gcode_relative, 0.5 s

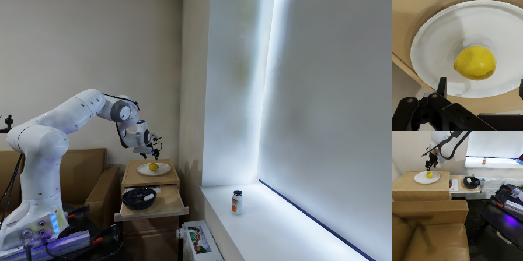R 772 322 153, 43 18 -88, -40 91 -1, 84. Camera -213 -848 609, 79 60 -15, 61 -79 3

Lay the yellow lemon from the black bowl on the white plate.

G91 G1 X0.2 Y0.3 Z-0.4
